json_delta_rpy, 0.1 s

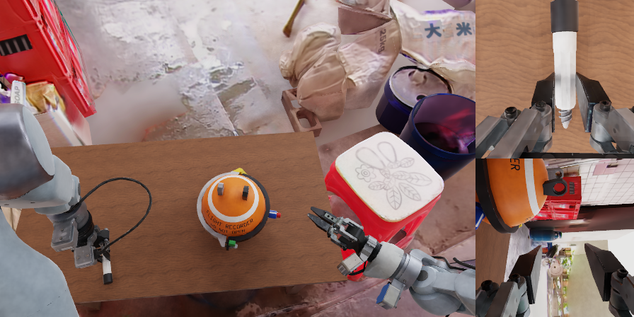R 357 -171 648, 65 76 -1, 0 1 100, 42. L 323 372 500, -25 -5 -97, -20 98 0, 18. Camera 103 31 1381, 50 -4 -87, -8 -100 0

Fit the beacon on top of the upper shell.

{"right": {"grip": 0.43}, "left": {"position": {"x": 1.8, "y": -4.0, "z": 1.8}, "rotation": {"roll": 0.2, "pitch": -0.3, "yaw": 0.5}, "grip": 0.00}}
